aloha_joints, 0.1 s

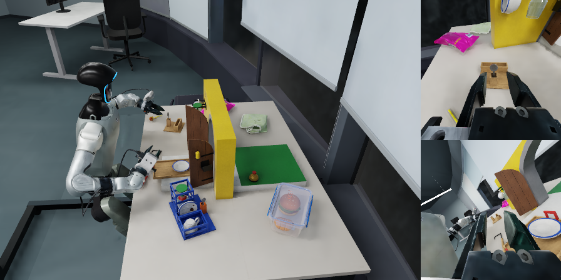R joints 6 -66 18 -22 92 -8 52, 218 -100 177, 42 87 28, 79 -20 -58, 25. L joints 26 41 49 -10 -37 21 -49, 215 357 96, 91 -18 -37, -20 -98 -3, 33. Camera 367 -1108 909, 6 82 -57, 100 -8 0
[0.455, 0.709, 0.847, -0.180, -0.640, 0.369, -0.850, 0.40, 0.109, -1.147, 0.313, -0.384, 1.597, -0.131, 0.902, 0.30]

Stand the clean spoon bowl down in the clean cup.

[0.453, 0.727, 0.870, -0.143, -0.665, 0.398, -0.861, 0.41, 0.109, -1.147, 0.313, -0.384, 1.597, -0.131, 0.902, 0.32]
